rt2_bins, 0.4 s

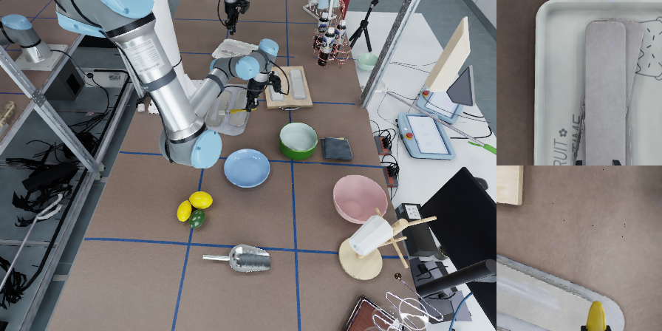R 387 -186 116, -25 -5 -97, 21 -98 0, 17. L 261 436 130, 0 0 -100, -34 -94 0, 30. Camera 431 -1119 1007, -3 56 -83, 100 5 0

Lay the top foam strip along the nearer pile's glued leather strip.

0 144 46 129 128 128 84 237 104 123 86 128 128 128 167
